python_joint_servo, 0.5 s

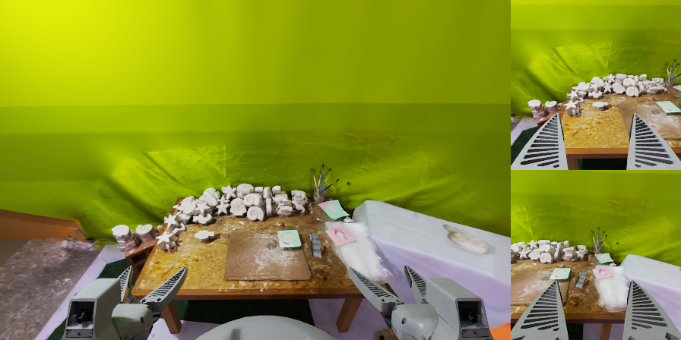R joints -128 3 9 -164 5 -17 6, 330 -264 209, 93 0 -38, 1 -100 3, 119. L joints 129 -4 -8 -164 -5 17 -7, 331 257 212, 93 -1 -37, 0 -100 0, 119. Base. Camera 34 23 661, 86 0 -50, 0 -100 -1
right.servo_j([-2.241, 0.059, 0.163, -2.855, 0.079, -0.298, 0.113])
right.gripper.move(0.119)
left.servo_j([2.245, -0.070, -0.142, -2.864, -0.086, 0.302, -0.116])
left.gripper.move(0.119)
base.move(0.000, 0.000, 0.000)

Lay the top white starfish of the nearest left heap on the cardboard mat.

base.move(0.025, -0.001, 0.001)
